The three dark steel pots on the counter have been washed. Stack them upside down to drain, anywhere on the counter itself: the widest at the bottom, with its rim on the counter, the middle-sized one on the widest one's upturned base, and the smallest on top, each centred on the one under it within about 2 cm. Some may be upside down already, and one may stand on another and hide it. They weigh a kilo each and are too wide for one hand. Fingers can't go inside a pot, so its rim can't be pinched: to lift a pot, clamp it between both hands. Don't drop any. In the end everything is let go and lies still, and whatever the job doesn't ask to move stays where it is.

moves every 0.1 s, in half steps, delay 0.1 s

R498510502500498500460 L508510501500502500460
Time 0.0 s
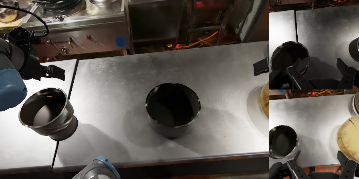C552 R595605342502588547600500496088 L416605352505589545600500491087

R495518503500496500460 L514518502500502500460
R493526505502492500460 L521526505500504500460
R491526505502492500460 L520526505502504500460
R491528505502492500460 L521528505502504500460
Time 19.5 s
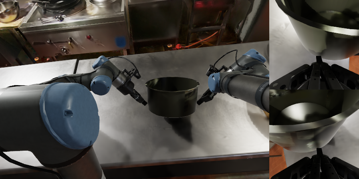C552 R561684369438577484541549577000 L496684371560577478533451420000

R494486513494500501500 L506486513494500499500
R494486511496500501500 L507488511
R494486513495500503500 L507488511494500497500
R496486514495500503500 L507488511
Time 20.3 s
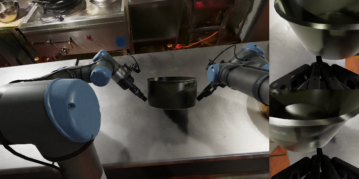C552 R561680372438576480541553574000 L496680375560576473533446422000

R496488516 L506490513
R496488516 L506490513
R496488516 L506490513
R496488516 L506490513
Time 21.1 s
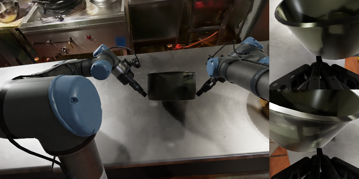C552 R561678378437575479541554573000 L496677380560576473533446423000

R496492516 L506492513
R496492516 L506494513
R496492516 L506494515
R496494516 L506494515
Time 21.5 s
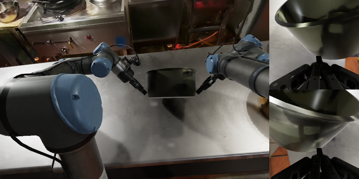C552 R561677380437575479541555573000 L496676383560576473533446423000

R496494516 L506496515
R496494516 L506496513
R496494516 L506496513
R496496516 L506496513
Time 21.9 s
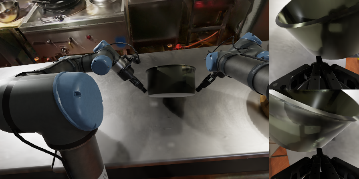C552 R561676383437575479541555573000 L496676386560576473533446423000

R496496516 L506496515
R495496518 L506498515
R496496516 L506498515
R495496518 L506498513
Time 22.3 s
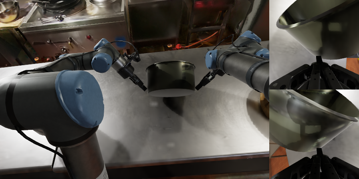C552 R561675386437575479541555573000 L497675389560576473533446423000

R500500500 L500500500
R500500500 L500500500
R499500496 L499502482
R497496504 L497500490
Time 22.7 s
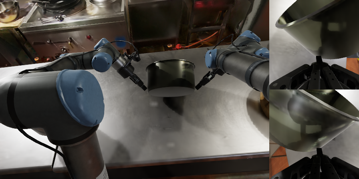C552 R561676386437575479541555573000 L497675389560575473533446423000

L497500492
hold
hold
hold
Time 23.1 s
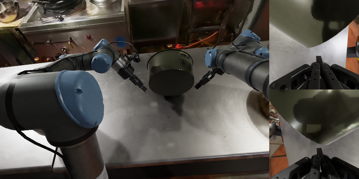C552 R561675387437575479541555573000 L496676387560575473533446423000

hold
hold
hold
hold
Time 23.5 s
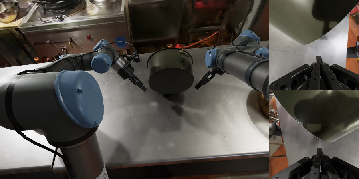C552 R561675387437575479540555573000 L496675387560575473533446423000

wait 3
R506500501512508502500 L498500502512488504500
R512500502522514503500 L493502503523476505500
R514498502532520505500 L491502505533468507500
R512498504532520505500 L493502509534470505500
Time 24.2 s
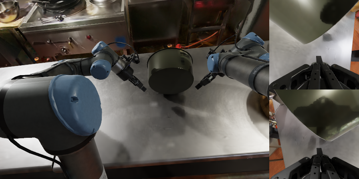C552 R562675387435575488544549575000 L496676388560578485541454422000

R509498505534520505500 L496500512536472505500
R509498507534520505500 L498502512536474505500
R507498511536520505515 L502502514538476503515
R504500513538520505515 L504502517538478501515
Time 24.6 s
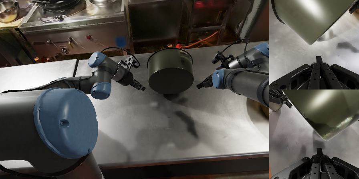C552 R564675388433573512552535578001 L495676390558580514556473422001

R500502516538520505532 L507502519540480500533
R495502518538522505520 L511502520541484498521
R493506517538522505536 L515506520539488495537
R492506517536520505524 L515504522535490493525
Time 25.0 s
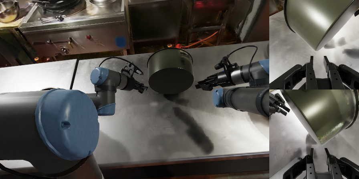C552 R563675391434565538561518577031 L496676394555573541565493424031

R494506513526512504519 L512504516525492493519
R492504511520510503527 L512504514521496493529
R492504511520510503519 L512504512519498493519
R490504511521512505518 L514504514521498491519
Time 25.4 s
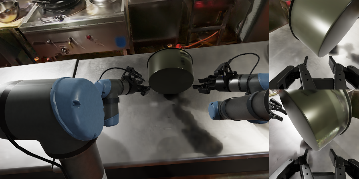C552 R562675394436555554568507573061 L498676397556562555568503427060

R493504509518510505505 L513504510517498492507
R493504509514508502516 L511504508513500492516
R491504509514506502515 L511504508511500492516
R491504509514506502514 L511502508511500492515
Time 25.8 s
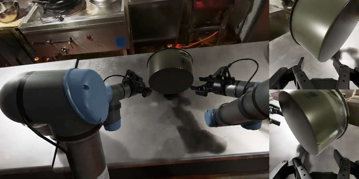C552 R560676396438547563572500570080 L500676399559553562569507428079

R493504505514506502500 L509502509513500494500
R495504505510506501500 L511500508511502493500
R495504505510506501500 L509502507509500493500
R495502505508504503500 L507502507507500495500
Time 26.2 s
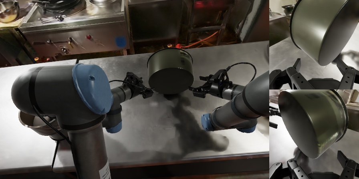C552 R559676397440541569574496567088 L502676400561545565569510428088

R495502503508504501500 L505502507507500495500
R497502504506504501500 L507502505507502495500
R495502503506504501500 L507502505505502493500
R497502504506504501500 L505502505505500495500
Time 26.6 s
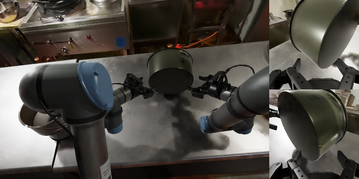C552 R558676398441537572576493565088 L503676401563540567569511428088

R495502503506502501500 L503502505505500495500
R497502504506502501500 L503502505505500497500
R495504503506502503500 L505502505505502495500
R497502504506504501500 L505500505505500495500
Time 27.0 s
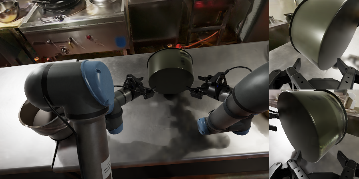C552 R557676399442534574577492564088 L504676402564536568569511429088

R495502503506504501500 L505500505505500495500
R497500504506504501500 L505500505505500495500
R498502502506502503500 L505502505505502495500
R497502504506502501500 L505502505505502495500
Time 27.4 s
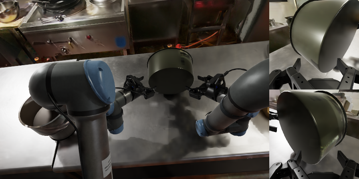C552 R556676399443530577578490562088 L505676402566532569569511429088

L503502505
L502502502
hold
hold
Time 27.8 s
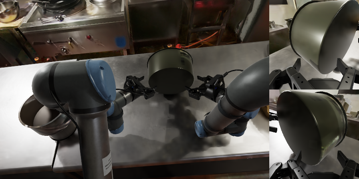C552 R556676400444529578578489561088 L505676403567529569569511428088

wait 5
R496500499 L504500499
R492500499 L508500499
R490500499 L510500497
R490500497 L508500497
R492500497 L508500497
R492500497 L508500497
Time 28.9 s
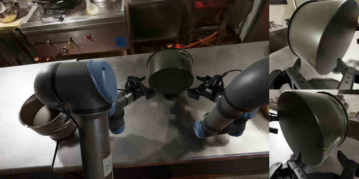C552 R555676400444529578578489561088 L507676402567529569569511428088

R494498497 L506500499
R492498499 L506500499
R492498499 L506498499
R492498499 L506500499
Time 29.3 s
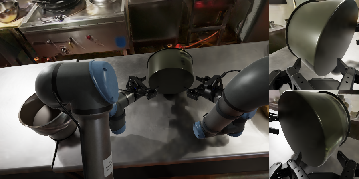C552 R553677399444529578578489561088 L508676402567529569569511428088

R496498499
R496498499 L504498501
R494498499 L504498499
R496498499 L504498501
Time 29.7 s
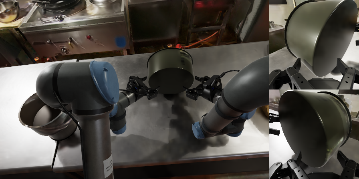C552 R553676399444529578578489561088 L509676402567529569569511428088

R496498499 L502500500
R496498499 L504500501
R496498499 L504500499
R496498499 L504498501
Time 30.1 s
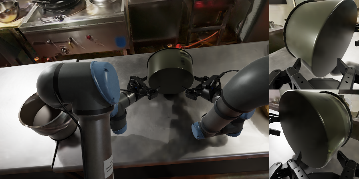C552 R552677399444529578578489561088 L509676402567529569569511428088

R496498499 L502500498
R496498499 L502498498
R496498497 L502500498
R496498497 L504500499
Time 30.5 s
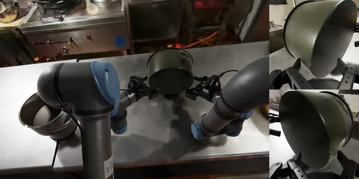C552 R552676400444529578579489561088 L510676402566529569569511429088

R496498497 L505500497
R494498499 L505500497
R494498497 L505500497
R494498497 L505500497
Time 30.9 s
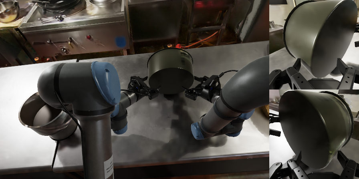C552 R552677400444529578579489561088 L510676402566529569569511429088

R494498497 L505500497
R494498497 L505500497
R494498497 L505500497
R494498497 L505500497
R494498497 L505500497
R494498497 L505500497
R494498497 L505500497
R494498497 L505500497
R494498497 L505500497
R494498497 L505500497
R494498497 L505500497
R494498497 L505500497
R494496497 L505500497
R492496497 L507500495
R492498497 L507500495
R493494495 L507496493
R491492493 L505494491
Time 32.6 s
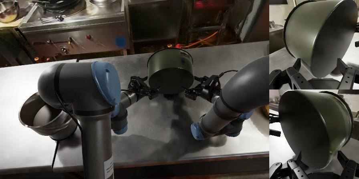C552 R552676400445529578579489560088 L510676402566529569570511429088

R492490489498500502500 L506492487498502500500
R490490486496498501500 L506492485496502499500
R490490482494498501500 L505490480494502499500
R491490480494498501500 L505490477494502499500
